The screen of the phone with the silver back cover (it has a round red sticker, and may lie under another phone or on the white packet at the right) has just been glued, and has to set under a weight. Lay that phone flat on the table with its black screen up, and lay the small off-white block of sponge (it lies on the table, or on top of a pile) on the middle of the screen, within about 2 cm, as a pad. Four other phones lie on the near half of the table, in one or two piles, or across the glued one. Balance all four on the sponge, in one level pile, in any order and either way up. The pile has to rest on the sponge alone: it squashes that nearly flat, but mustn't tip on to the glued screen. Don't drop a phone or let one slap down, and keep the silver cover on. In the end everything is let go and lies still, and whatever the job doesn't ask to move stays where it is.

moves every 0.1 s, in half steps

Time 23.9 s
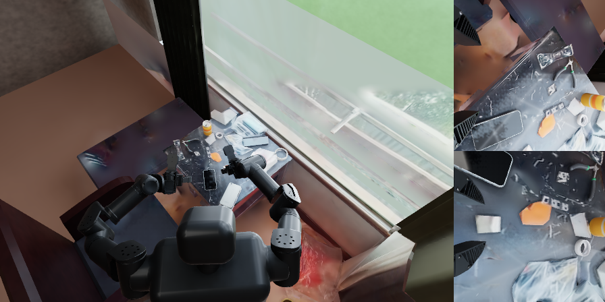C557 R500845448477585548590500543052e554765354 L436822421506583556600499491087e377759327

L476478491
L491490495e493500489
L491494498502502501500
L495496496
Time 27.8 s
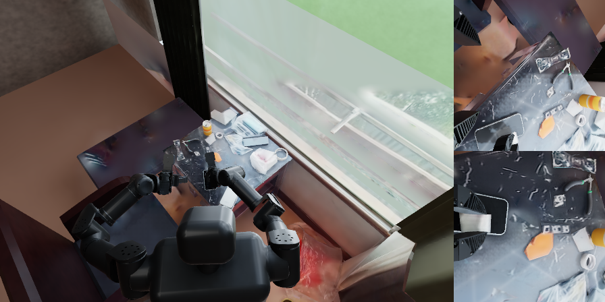C557 R476845437488584552597500523024e538773348 L432818420506582557599500489087e373757325

R464500475500508503500e491504495
R483498489e502494507
R496498499
R500496503
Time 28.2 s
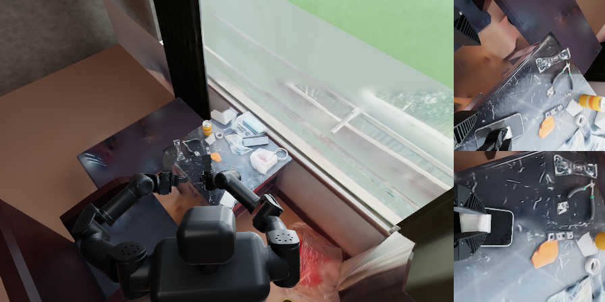C557 R472845434488584552598501521024e537774347 L432818420506582557599500489087e373757325

R500496503
R500496503
R500496503
R500498503
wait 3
R506506502500502500500
R512514502500504500500
R510522500
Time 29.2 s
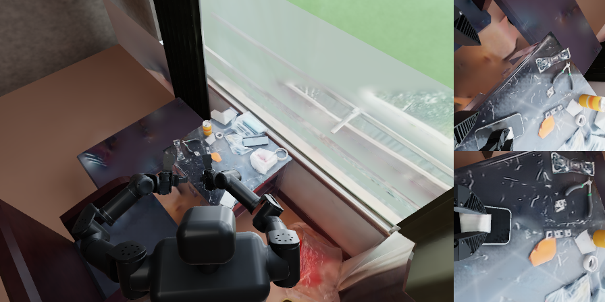C557 R473846435489584554598501519024e538774348 L432818420506582557599500489087e373757325

R505528497
R501522496
R499516494e504490511
R501512496e505488512
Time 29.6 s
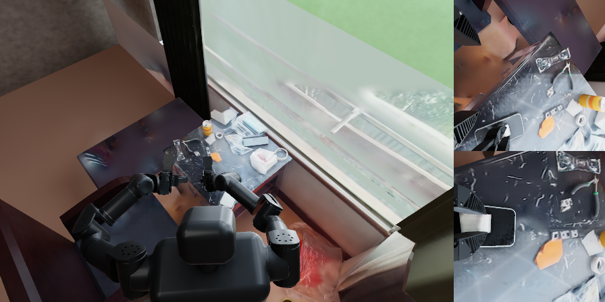C557 R473849434488584553598502519024e537773348 L432818420506582557599500489087e373757325

R509508502
R503506500
R500504500
hold
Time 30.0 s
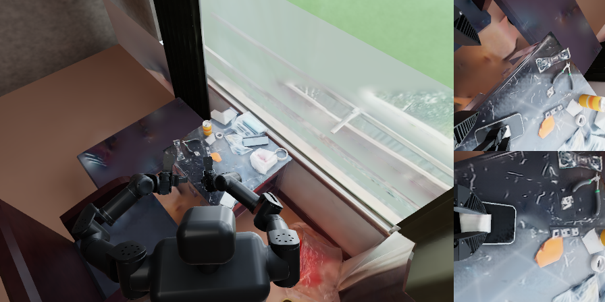C557 R474850435489584553598501519024e538773349 L432818420506582557599500489087e373757325

hold
hold
R500500500498500499527
R500500500498500499527
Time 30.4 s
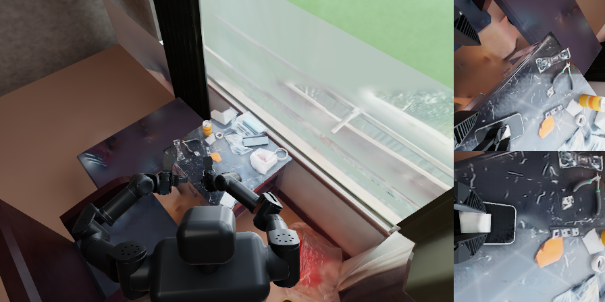C557 R474850435490584553598500519036e538773349 L432818420506582557599500489087e373757325

R500500500500500500521
R501500498500500500508
R502484491
R503470487
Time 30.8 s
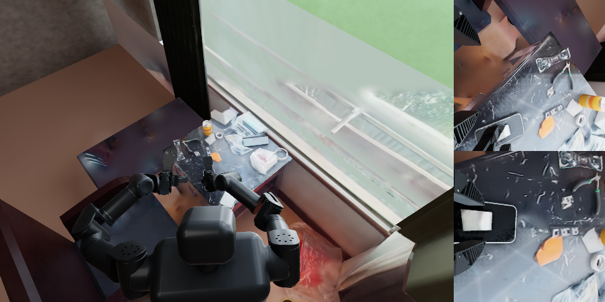C557 R474848434490584553598500519050e540773348 L432818420506582557599500489087e373757325

R516460474500506500500e547504497
R530458460500512500500e561512486
R551472441500530500500
R561484423497548503500
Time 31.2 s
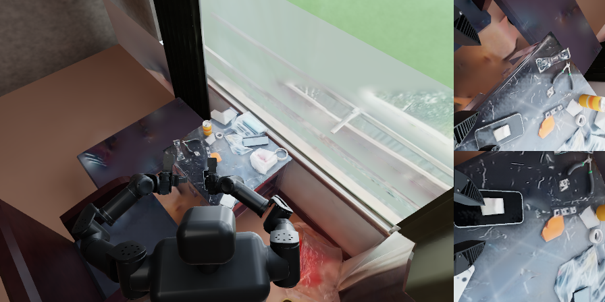C557 R483841425500584554600499501050e549777343 L432818420506582557599500489087e373757325

R570498410495554503537
R573496412495552503537
R561498426496542505529
R550498440497534503512
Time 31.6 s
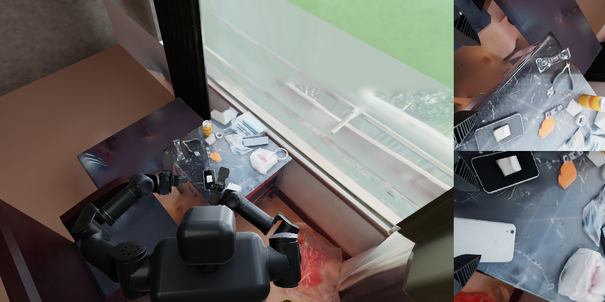C557 R497840409517586548594500467085e555786330 L432818420506582557599500489087e373757325

R532498461499522502500
R516498477499512502500
R509498489499506502500
R505500494
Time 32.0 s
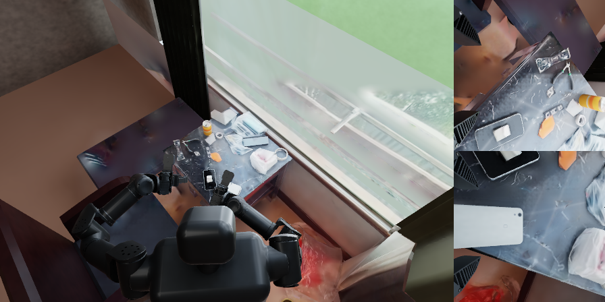C557 R501840405520587546591500459087e556788325 L432818420506582557599500489087e373757325

R505500497e509496502
hold
hold
R499496502
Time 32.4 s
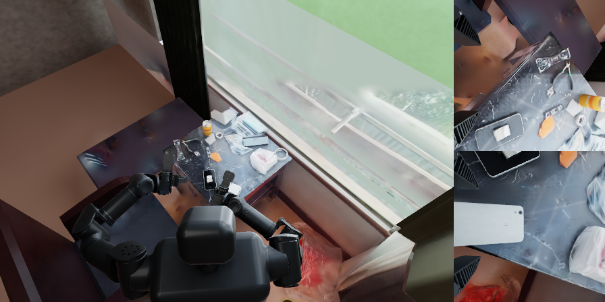C557 R501840404520587546591500459087e557788325 L432818420506582557599500489087e373757325

hold
hold
hold
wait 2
R503510505
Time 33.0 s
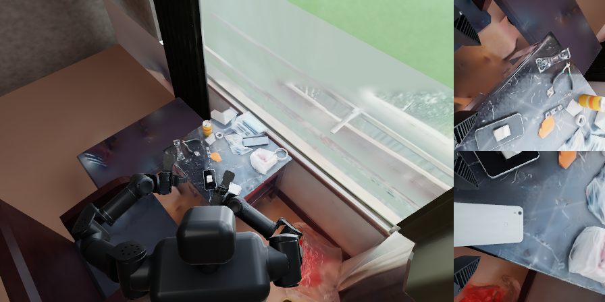C557 R501840405520587546591501459087e557788326 L432818420506582557599500489087e373757325

R505518509
R510532516
R512538520
R512534517
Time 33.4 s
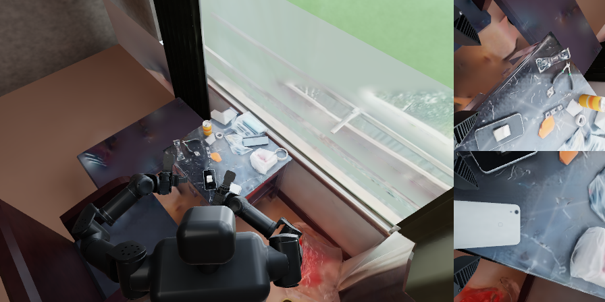C557 R503846408520587546591501459087e557787326 L432818420506582557599500489087e373757325

R510526513
R504514508
R502508504
hold
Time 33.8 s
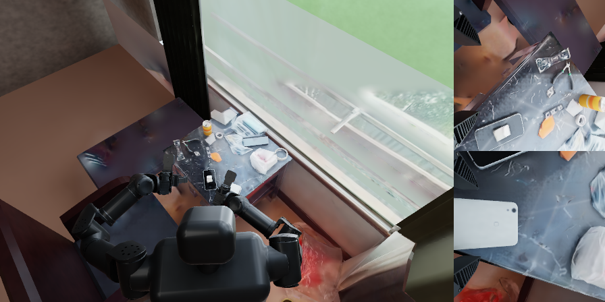C557 R504848409520587546591500459087e556787327 L432818420506582557599500489087e373757325

hold
R500502500500500500467e507492511
R500502500500500500467e508492512
R503502503501500498472
